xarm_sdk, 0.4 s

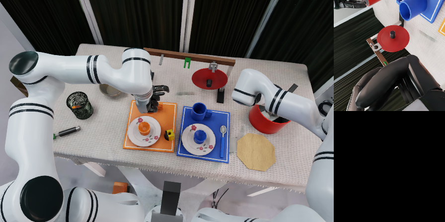R 480 -267 136, 63 45 -63, 32 -89 -32, 34, tips -23 98 117, -41 126 136, -37 79 86, -44 88 62, -63 86 55. L 405 65 215, 69 -64 -34, 10 55 -83, 26, tips 5 94 113, 25 118 141, 24 83 82, 40 84 70, 57 81 61. Camera 5 1 834, 47 7 -88, 15 -99 0
right.set_servo_cartesian([479.5, -266.8, 135.7, -153.4, -45.1, 0.3])
right.set_gripper_position(277)
right.move_thumb(-23.1, 98.2, 117.4)
right.move_index(-40.6, 125.9, 135.9)
right.move_middle(-36.9, 78.9, 86.1)
right.move_ring(-44.1, 87.6, 62.0)
right.move_little(-63.3, 85.8, 54.7)
left.set_servo_cartesian([405.0, 64.8, 214.9, -112.4, 26.6, -143.2])
left.set_gripper_position(218)
left.move_thumb(4.5, 94.1, 112.9)
left.move_index(24.8, 117.6, 140.9)
left.move_middle(24.2, 83.2, 81.7)
left.move_ring(39.9, 83.9, 69.9)
left.move_little(57.1, 81.4, 60.8)

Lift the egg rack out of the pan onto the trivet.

right.set_servo_cartesian([471.2, -324.0, 134.2, -169.7, -39.1, 22.5])
right.set_gripper_position(254)
right.move_thumb(-22.8, 98.6, 116.9)
right.move_index(-40.6, 126.6, 136.1)
right.move_little(-63.3, 85.8, 54.8)
left.set_servo_cartesian([405.1, 64.7, 214.8, -112.5, 26.6, -143.3])
left.set_gripper_position(254)
left.move_thumb(4.4, 94.4, 112.1)
left.move_index(24.8, 116.7, 140.6)
left.move_middle(24.1, 83.2, 81.6)
